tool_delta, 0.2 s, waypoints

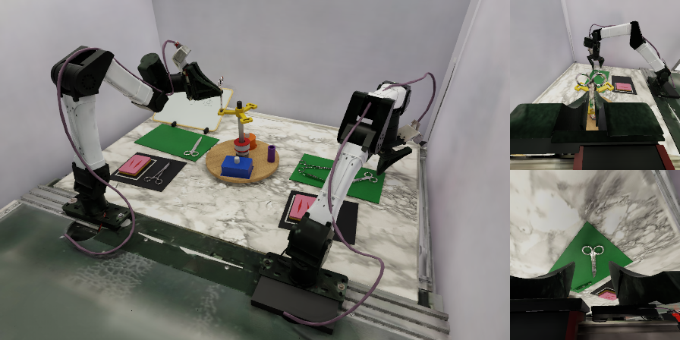R 390 613 865, 15 99 5, 29 0 -96, 73. L -116 402 964, 98 -16 -14, -14 1 -99, 13. Camera 673, 0 59 80, 100 0 0

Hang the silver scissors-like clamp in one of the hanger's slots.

R499500500499500500499 L461503499499497500487
